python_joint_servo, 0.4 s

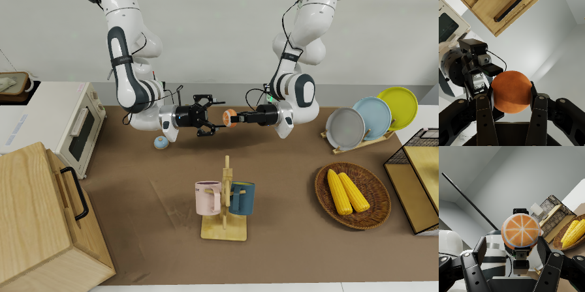R joints -7 7 24 -133 120 98 -95, 505 13 286, 17 95 26, 67 8 -74, 73. L joints -35 0 16 -137 -124 103 5, 526 31 288, 31 -93 21, 67 37 65, 47. Camera 1072 -31 892, -59 3 -81, 2 100 2
right.servo_j([-0.115, 0.121, 0.417, -2.317, 2.095, 1.710, -1.663])
right.gripper.move(0.073)
left.servo_j([-0.614, -0.003, 0.286, -2.386, -2.159, 1.800, 0.093])
left.gripper.move(0.047)

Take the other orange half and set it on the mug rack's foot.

right.servo_j([-0.089, 0.164, 0.433, -2.251, 2.139, 1.772, -1.687])
left.servo_j([-0.613, -0.011, 0.286, -2.392, -2.157, 1.802, 0.092])
left.gripper.move(0.007)
